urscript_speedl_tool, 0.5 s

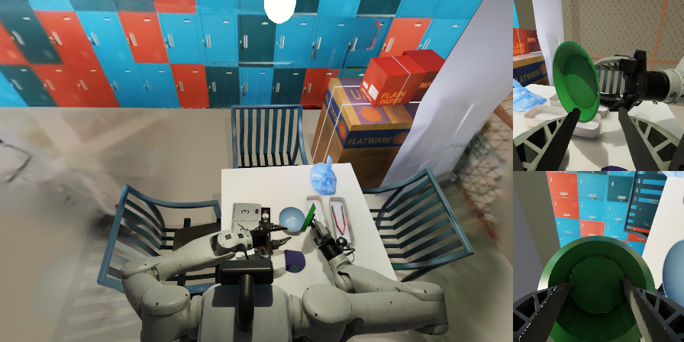R 270 1010 527, -44 -9 89, 3 99 12, 61. L 150 996 472, 95 17 28, 29 -4 -96, 46. Camera 1219, 2 78 62, 100 -2 0

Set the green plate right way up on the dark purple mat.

speedl(in_tool([-0.006, -0.003, 0.012, 0.07, 0.02, 0.06]), a=5) # right
rq_move(192) # right
speedl(in_tool([0.008, -0.001, 0.016, -0.02, 0.02, 0.01]), a=5) # left
rq_move(107) # left
